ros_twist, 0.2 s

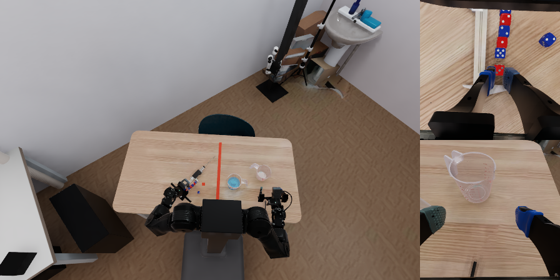R 238 -304 101, 87 3 -49, 3 -100 1, 95. L 219 206 19, 35 -29 -89, -63 -78 0, 13. Camera -121 39 1347, 47 2 -88, 5 -100 0

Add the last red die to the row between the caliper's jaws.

right_twist: {linear: {x: 0.000, y: 0.000, z: 0.000}, angular: {x: 0.00, y: 0.00, z: 0.00}}
right_gripper: {position: 0.095}
left_twist: {linear: {x: 0.013, y: -0.010, z: -0.010}, angular: {x: 0.00, y: 0.00, z: 0.00}}
left_gripper: {position: 0.008}
